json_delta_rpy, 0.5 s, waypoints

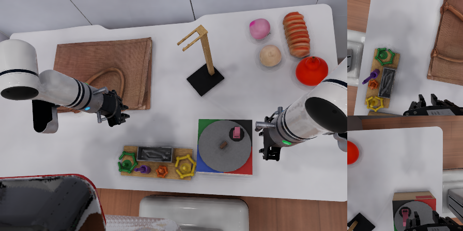R 238 -264 197, 1 17 -99, -100 3 0, 31. L 318 87 182, 7 -12 -99, 97 23 4, 17. Camera 134 -204 831, 25 23 -94, 5 -97 -22

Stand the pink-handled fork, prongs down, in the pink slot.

{"done": true}
